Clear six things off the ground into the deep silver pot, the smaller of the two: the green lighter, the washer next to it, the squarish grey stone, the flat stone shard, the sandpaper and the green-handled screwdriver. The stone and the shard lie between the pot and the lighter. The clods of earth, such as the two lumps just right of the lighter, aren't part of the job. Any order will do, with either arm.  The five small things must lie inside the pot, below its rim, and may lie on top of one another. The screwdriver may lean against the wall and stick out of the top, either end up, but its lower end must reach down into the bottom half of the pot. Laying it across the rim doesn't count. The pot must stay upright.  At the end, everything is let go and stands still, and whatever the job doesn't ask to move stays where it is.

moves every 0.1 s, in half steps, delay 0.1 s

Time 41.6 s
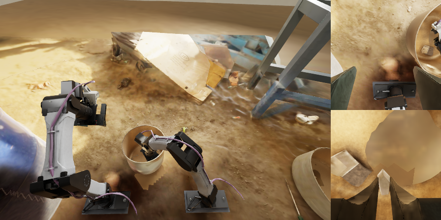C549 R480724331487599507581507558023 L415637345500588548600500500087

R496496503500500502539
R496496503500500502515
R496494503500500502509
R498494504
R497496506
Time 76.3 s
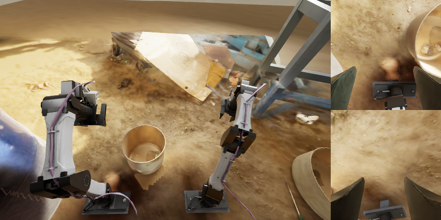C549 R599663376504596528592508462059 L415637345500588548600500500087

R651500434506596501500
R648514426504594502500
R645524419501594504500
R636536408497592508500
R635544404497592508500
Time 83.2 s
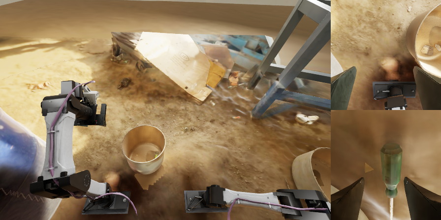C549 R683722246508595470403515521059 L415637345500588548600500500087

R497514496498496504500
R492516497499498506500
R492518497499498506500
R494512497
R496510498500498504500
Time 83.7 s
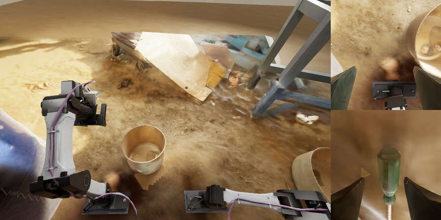C549 R682725246506595470403513521059 L415637345500588548600500500087

R494512497499498506500
R494514497499498506500
R496512498
R500506498500498502500
R500500500500500500500
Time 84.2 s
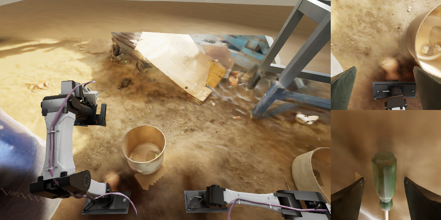C549 R681728246504595470403511521059 L415637345500588548600500500087

hold
R498498500
R498496500
R498496500
R498494502
R498490502
R498490502
R500490502
R500490500500500500460
R502490500500500500460
R502490500500500500460
R504488500500500498472
R504488500500500498472
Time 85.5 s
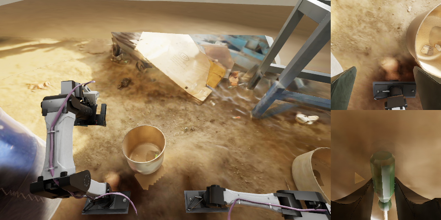C549 R681728246504595470403510521029 L415637345500588548600500500087

R504488500500500498472
R510450499499498494490
R514412498497498488490
R500362502497492488490
R491314505497486488490
R482278512498480486490
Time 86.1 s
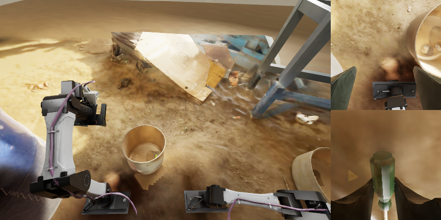C549 R677723247499596471402505520029 L415637345500588548600500500087

R482272516496476481490
R488294549496468479490
R490316581496460481490
R505354624496452481490
R519384654496446479490
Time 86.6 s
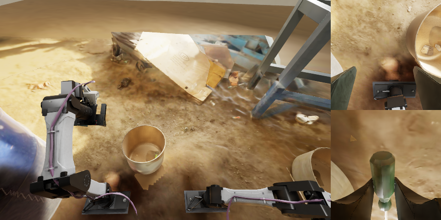C549 R670692254504596471400505505029 L415637345500588548600500500087

R518406665498446480490
R510414662498450482490
R501412659498452480490
R497410659499452478490
R484408659499452478490
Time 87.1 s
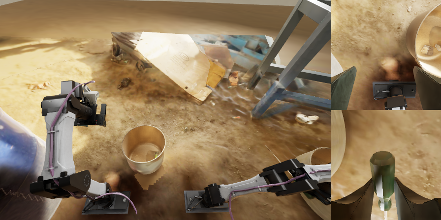C549 R671684291517595474406508468029 L415637345500588548600500500087

R477408656501452476490
R465408651501452476490
R458408648503452476490
R446410644503452478490
R438410643505454478490
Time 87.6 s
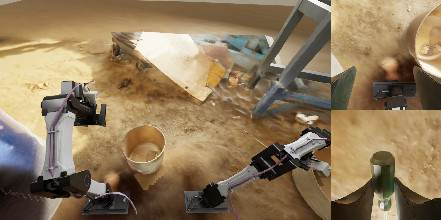C549 R664680319528594480420511442029 L415637345500588548600500500087

R428412640505454478490
R421410635507454479490
R412410628509452479490
R406410623511452479490
R395410616511452479490
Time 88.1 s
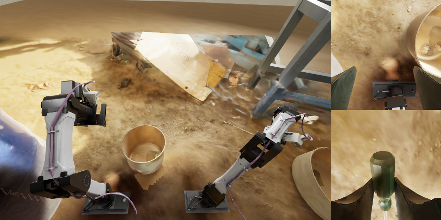C549 R648675349536593490443513419029 L415637345500588548600500500087

R390412611510454481490
R382412604512454481490
R379412598514454482490
R372414587514454484490
R369412581516454484490
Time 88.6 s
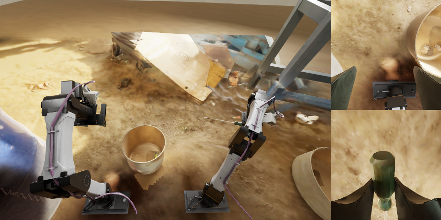C549 R623671371541591503472515405029 L415637345500588548600500500087

R362410572516452484490
R357410563518452484490
R352410552518452486490
R349410544520454488490
R348412536520454488490
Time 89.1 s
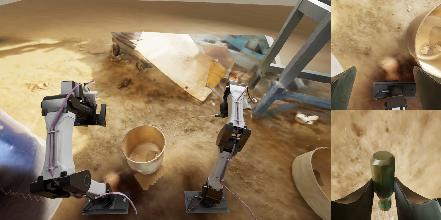C549 R590666388541589520508518402029 L415637345500588548600500500087

R346412525519454490490
R343410513519454490490
R344408507521454493490
R345412495521454493490
R344416487521456493490
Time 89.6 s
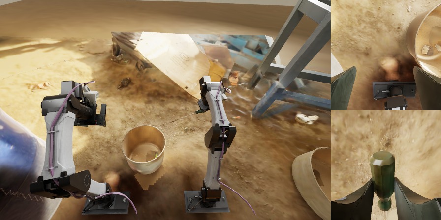C549 R560661392536588532536519409029 L415637345500588548600500500087

R346430473519462490490
R347440463518466488490
R357458450516476484490
R366476439517484480490
R378492431519492474490
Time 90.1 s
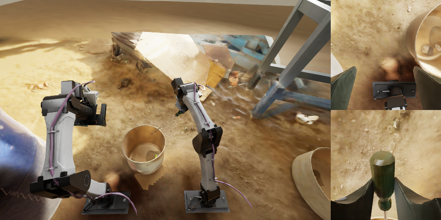C549 R526660387532584544562517423029 L415637345500588548600500500087

R384500425524498471490
R393498422532498468490
R397500423540498469490
R412518431540498473490
R421534442537498476490
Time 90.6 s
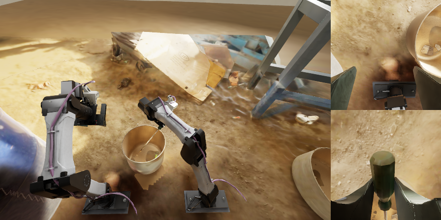C549 R499667369543572555573508432029 L415637345500588548600500500087

R443550459530502482490
R458562469524504485490
R473558476517504490490
R478548483515504494490
R483530488514504498490
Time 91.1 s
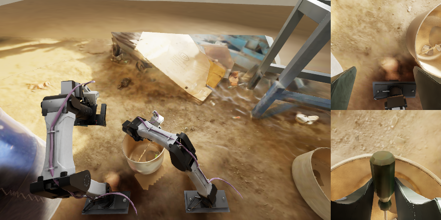C549 R488681359550560563576505435029 L415637345500588548600500500087

R483522490512502499490
R489508495512500501490
R492498499510500501490
R496492501508500499490
R494488501508498499490
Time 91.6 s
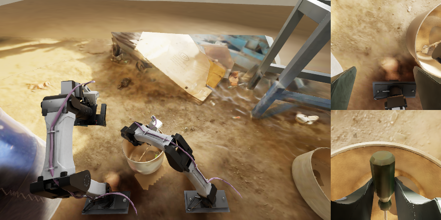C549 R486687357552558563574506433029 L415637345500588548600500500087

R494488501506498499490
R494486501506498499490
R494486501506498499490
R492486501508498501490
R492484501508498501490
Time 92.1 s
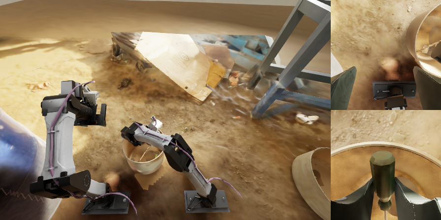C549 R487687357553557563574506433029 L415637345500588548600500500087

R492484501508498501490
R492484501508496501490
R492484501508496501490
R492484501508496501490
R494484499506496499490
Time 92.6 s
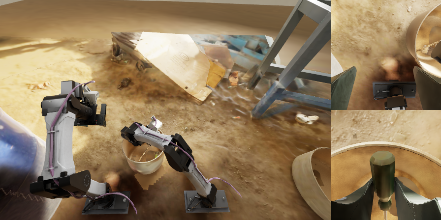C549 R486687357552557563574507433029 L415637345500588548600500500087

R494484499506496499490
R494484499506496499490
R494484499506496499490
R494484499506496501490
R494486499506498501490
R498488502
R500488502
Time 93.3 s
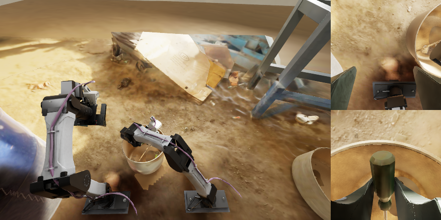C549 R486687357552556565575507434029 L415637345500588548600500500087

R500488502
R500488502
R500488500
R498488502
R498488500502500502524
R498488502504500502524
R498488502504500502521
R498490500
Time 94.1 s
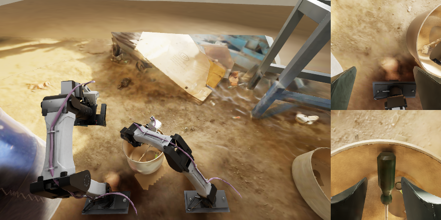C549 R486686357552555565575507434051 L415637345500588548600500500087

R498490500
R498492498
R498492498
R498458498507500511500
R498424498512500520500
R512380501518504530500
R526342505523506541500
R561352528524516537500
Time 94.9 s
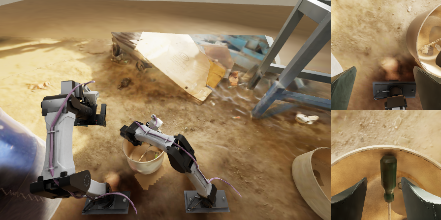C549 R486678358549555568574515435051 L415637345500588548600500500087

R591380547520526531500
R611420562514534520500
R611442560510534515500
R593448544510528513500
R581444532512524516500
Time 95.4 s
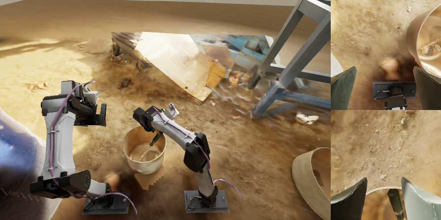C549 R504662368553555564558531425051 L415637345500588548600500500087

R562444520512518516500
R549450514510514513500
R530460506509508511500
R516466502507504509500
R508466499507502509500
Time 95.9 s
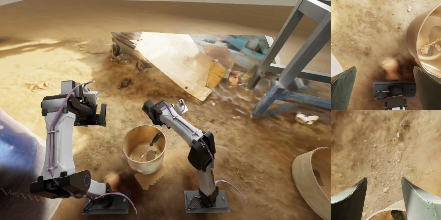C549 R513659372558555560550534420051 L415637345500588548600500500087

R508466499507502509500
R508466499507502509500
R508466499507502509500
R508466499507502509500
R508466499507502509500
R506470499507502509500
R504480499505502507500
R500494498
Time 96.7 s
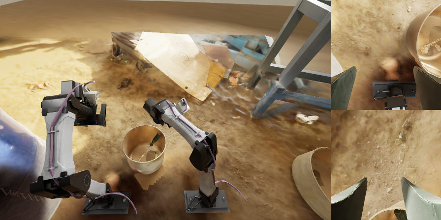C549 R514655372557555561548538421051 L415637345500588548600500500087

hold
R498504500
R498504500
R498504500
R498504500
R498504500
R498504500
R498504500
R498504500
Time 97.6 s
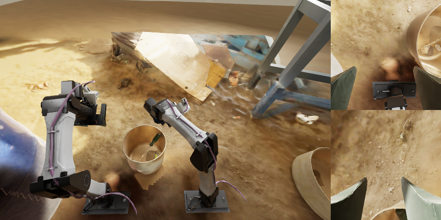C549 R515654372557555561547539421051 L415637345500588548600500500087

R498504500
hold
hold
hold
hold
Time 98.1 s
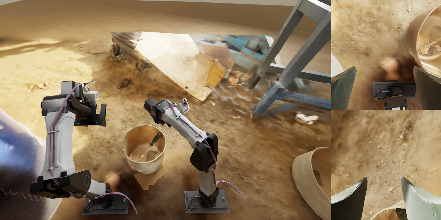C549 R514654372556555561547539421051 L415637345500588548600500500087

hold
hold
hold
hold
hold
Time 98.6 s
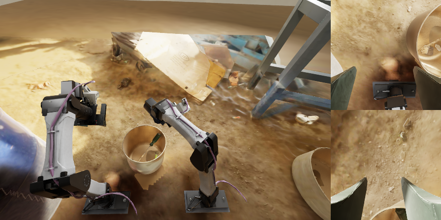C549 R514654372556555561547539421051 L415637345500588548600500500087

hold
hold
hold
hold
hold
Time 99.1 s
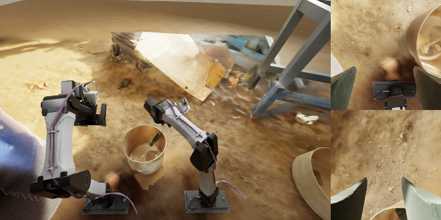C549 R514654372556555561547539421051 L415637345500588548600500500087

done
